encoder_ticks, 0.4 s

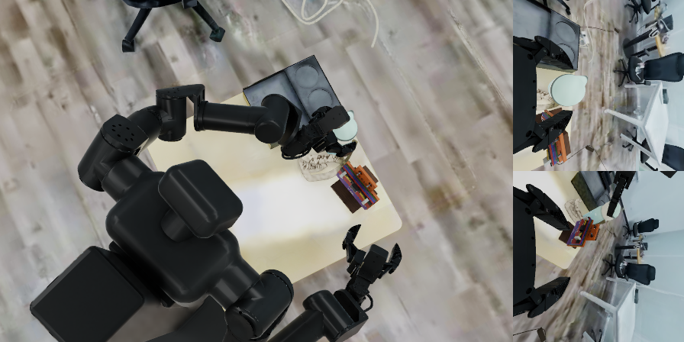R joints 32 -12 -22 -130 -6 38 30, 373 -333 206, 79 21 -58, 27 -96 1, 105. L joints -39 13 -57 -87 71 40 52, 535 -61 195, 66 -21 -72, -29 -96 1, 97. Camera 9 -213 1981, 14 14 -98, 69 -72 0
2418,1907,1796,565,1981,2482,2395,105,1600,2199,1402,1053,2854,2509,2645,97

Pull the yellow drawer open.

2418,1907,1796,565,1981,2482,2395,105,1595,2205,1415,1024,2881,2532,2674,100
